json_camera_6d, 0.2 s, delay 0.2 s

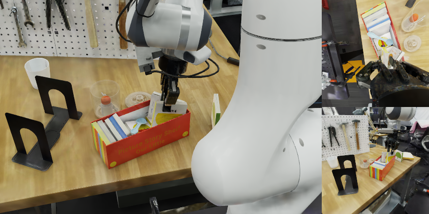R 13 -10 1115, -15 80 59, -13 -60 79, 36. Camera 869, 0 -75 -66
{"arm": {"position": [0.013, -0.010, 1.115], "rotation": [-0.980, -0.038, -0.196, -0.134, -0.604, 0.785], "gripper": 0.036}}

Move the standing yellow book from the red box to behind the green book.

{"arm": {"position": [0.009, 0.000, 1.125], "rotation": [-0.977, -0.029, -0.213, -0.152, -0.609, 0.779], "gripper": 0.036}}
